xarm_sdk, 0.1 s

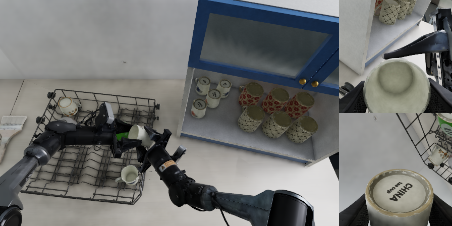R 315 36 224, 84 50 -21, -49 54 -69, 59. L 313 62 240, 15 -90 -41, -91 -29 29, 61. Camera 11 -2 871, 52 -7 -85, -6 -100 4
right.set_servo_cartesian([315.3, 36.1, 223.6, -107.1, 44.0, -71.6])
right.set_gripper_position(500)
left.set_servo_cartesian([313.3, 62.3, 240.0, 144.4, -59.7, -40.7])
left.set_gripper_position(518)

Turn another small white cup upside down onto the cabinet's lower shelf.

right.set_servo_cartesian([315.5, 36.3, 223.7, -107.2, 44.0, -71.6])
right.set_gripper_position(346)
left.set_servo_cartesian([313.4, 62.5, 240.1, 144.3, -59.7, -40.7])
left.set_gripper_position(381)
